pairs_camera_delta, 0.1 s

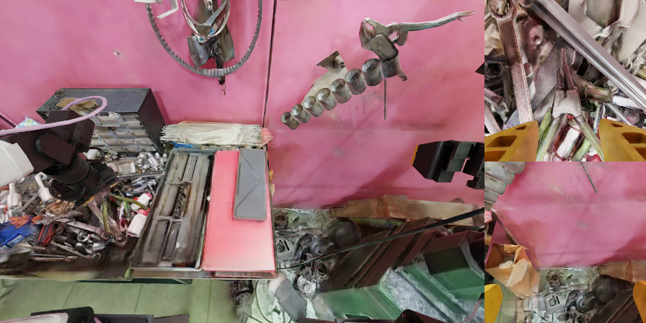R 361 -13 330, 2 -30 95, 100 2 -2, 94. L -376 74 502, -27 40 88, 66 -59 47, 43. Camera 557, -1 -61 -79

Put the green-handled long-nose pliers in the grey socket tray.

L: position x=-7 y=+11 z=+17 rotation rx=-0.9 ry=+0.3 rz=+0.4 grip=-1
